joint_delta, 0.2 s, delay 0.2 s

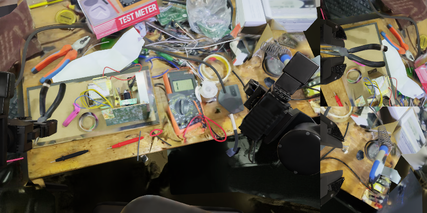R joints 85 -136 -44 -129 -130 -53 -78, 423 -239 88, 47 -36 -81, -61 -79 0, 49. L joints 98 80 82 -138 117 36 44, 316 327 126, 40 -4 -92, -7 -100 1, 21. Camera 160 35 814, 29 1 -96, 4 -100 0

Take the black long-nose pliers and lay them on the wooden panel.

R545466472638426541588501 L564564399596451319496479
